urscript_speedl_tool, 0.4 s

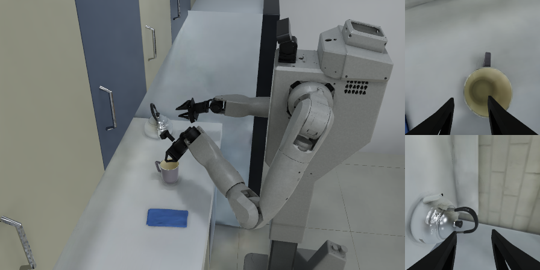R -123 1114 1841, -94 31 16, -31 -95 5, 41. L -156 1158 1508, -56 78 27, 43 -1 90, 41. Base. Camera 1325, 0 56 83, 100 0 0

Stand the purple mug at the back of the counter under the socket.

speedl(in_tool([0.000, 0.000, 0.000, 0.00, 0.00, 0.00]), a=5) # right
rq_move(138) # right
speedl(in_tool([0.000, 0.000, 0.000, 0.00, 0.00, 0.00]), a=5) # left
rq_move(135) # left
set_base([0.021, 0.007, 0.000])
